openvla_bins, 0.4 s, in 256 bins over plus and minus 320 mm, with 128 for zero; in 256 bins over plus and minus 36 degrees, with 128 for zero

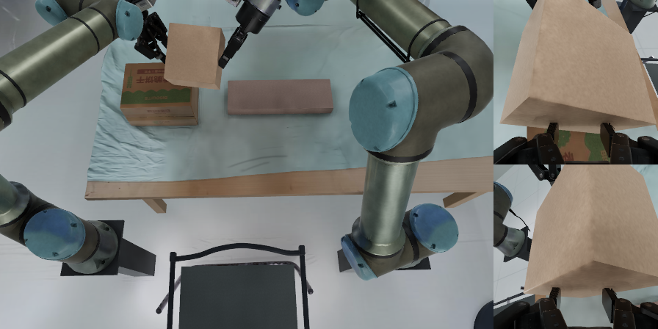R -65 -296 933, -57 63 53, 12 -57 81, 50. L -226 -317 943, 51 49 70, -12 85 -51, 50. Camera 993, -1 -39 -92

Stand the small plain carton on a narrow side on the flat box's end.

137 128 129 142 129 126 145 137 128 129 141 129 126 147
